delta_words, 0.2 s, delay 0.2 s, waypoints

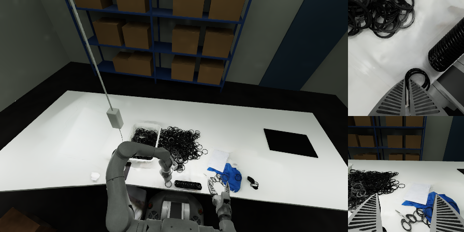R 338 1052 373, 11 37 92, 99 -1 -12, 119. L -20 1251 450, -1 100 -1, 63 0 -77, 6. Camera 1280, 2 73 69, 100 -3 0

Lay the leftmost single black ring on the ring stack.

L right 2 down 4 away 3 ccw 1 close 6
